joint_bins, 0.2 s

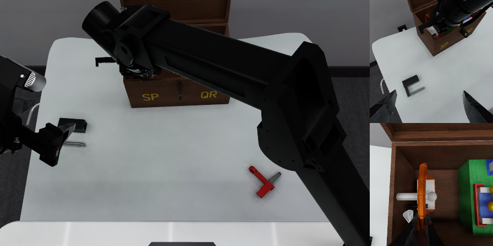R joints 49 139 121 -49 23 43, 421 72 121, 51 2 -86, 1 -100 -2, 9. L joints -6 47 37 -35 19 17, 248 215 223, 59 -40 -70, -54 -84 3, 87. Camera 5 2 691, 43 -2 -90, -5 -100 0

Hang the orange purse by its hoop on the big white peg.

128 130 129 128 128 128 0 128 130 129 127 129 129 255
